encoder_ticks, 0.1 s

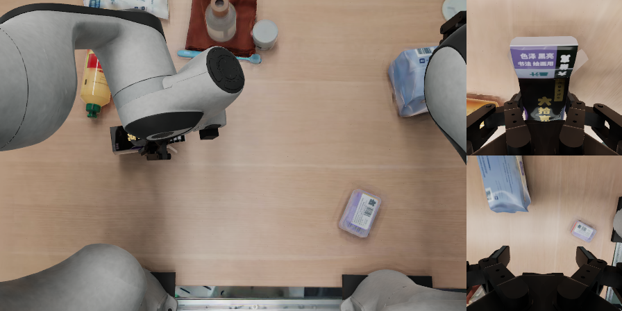R joints 0 -40 0 -153 1 113 44, 335 -244 308, 0 1 -100, -100 -2 0, 85. L joints -124 -20 109 -154 61 123 -32, 325 229 55, -9 53 -85, -99 -17 0, 48. Camera 121 37 900, 19 2 -98, 1 -100 -1
2051,1597,2050,307,2059,3336,2548,85,640,1822,3291,301,2737,3443,1683,48

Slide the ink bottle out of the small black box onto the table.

2051,1597,2050,307,2059,3336,2548,85,519,1731,3364,392,2728,3329,1624,48
